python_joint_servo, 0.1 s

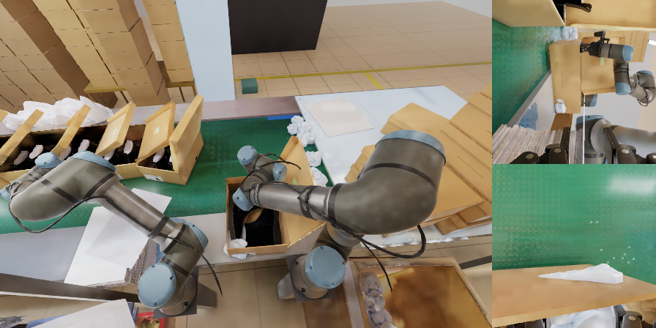R joints -44 -93 -128 -60 74 47, 408 -151 75, 10 -33 -94, -1 -94 34, 58. L joints -33 -143 -61 -152 74 89, 418 533 157, -26 -96 -6, -1 -6 100, 35. Camera -93 -16 912, 62 -4 -79, -9 -100 -2
right.servo_j([-0.769, -1.621, -2.233, -1.045, 1.287, 0.818])
right.gripper.move(0.058)
left.servo_j([-0.575, -2.490, -1.069, -2.653, 1.290, 1.547])
left.gripper.move(0.035)

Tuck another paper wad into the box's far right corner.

right.servo_j([-0.752, -1.632, -2.221, -1.056, 1.286, 0.837])
right.gripper.move(0.087)
